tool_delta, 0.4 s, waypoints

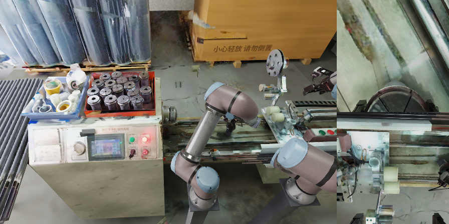R 800 705 838, -2 88 48, -100 1 -6, 87. L 502 1201 1000, 0 100 0, -45 0 -90, 76. Camera 1288, 0 71 70, 100 0 0

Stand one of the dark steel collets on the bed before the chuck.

L499501509500499500512
